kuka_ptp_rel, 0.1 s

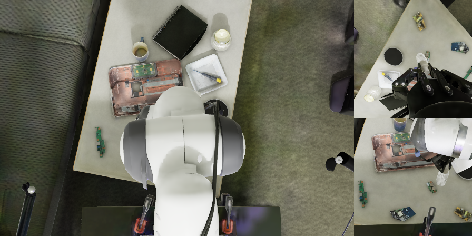R joints 1 59 2 -125 19 185 -43, 441 1 118, -2 -1 -100, -44 90 0, 28. Camera 265 20 1470, 15 0 -99, 0 -100 0

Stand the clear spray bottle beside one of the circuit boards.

PTP_REL {A1 1.46, A2 -0.10, A3 -0.02, A4 -0.82, A5 -1.21, A6 0.62, A7 -1.34}
GRIP(0.2)
